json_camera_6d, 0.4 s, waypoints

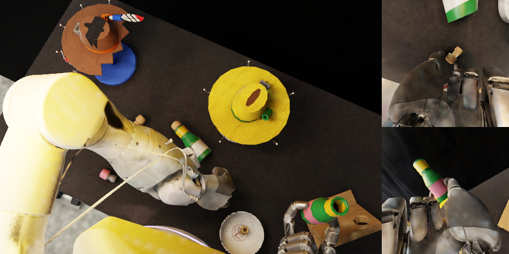R 249 168 647, 38 -89 -24, 92 39 -3, 44, tips -46 -67 197, -44 -123 201, -22 -78 100, -2 -81 93, 16 -87 81. L 65 167 922, 12 -11 99, 94 34 -8, 42, tips -46 71 192, -45 125 198, -20 79 100, 0 81 94, 18 85 83. Camera 955, 0 -22 -98
{"right": {"position": [0.249, 0.168, 0.647], "rotation": [-0.122, 0.213, -0.969, 0.918, 0.395, -0.029], "gripper": 0.044, "thumb": [-0.046, -0.067, 0.197], "index": [-0.044, -0.123, 0.201], "middle": [-0.022, -0.078, 0.100], "ring": [-0.002, -0.081, 0.093], "little": [0.016, -0.087, 0.081]}, "left": {"position": [0.065, 0.167, 0.922], "rotation": [0.328, -0.933, -0.147, 0.936, 0.342, -0.079], "gripper": 0.042, "thumb": [-0.046, 0.071, 0.192], "index": [-0.045, 0.125, 0.198], "middle": [-0.020, 0.079, 0.100], "ring": [0.000, 0.081, 0.094], "little": [0.018, 0.085, 0.083]}}

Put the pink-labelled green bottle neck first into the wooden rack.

{"right": {"position": [0.249, 0.168, 0.647], "rotation": [-0.123, 0.213, -0.969, 0.918, 0.395, -0.029], "gripper": 0.000, "thumb": [-0.047, -0.067, 0.197], "index": [-0.044, -0.122, 0.201], "middle": [-0.022, -0.078, 0.099], "ring": [-0.002, -0.081, 0.093], "little": [0.016, -0.087, 0.081]}, "left": {"position": [0.065, 0.167, 0.913], "rotation": [0.326, -0.934, -0.146, 0.937, 0.340, -0.079], "gripper": 0.043, "thumb": [-0.046, 0.071, 0.192], "index": [-0.045, 0.125, 0.198], "middle": [-0.020, 0.079, 0.100], "ring": [0.000, 0.081, 0.094], "little": [0.018, 0.085, 0.083]}}
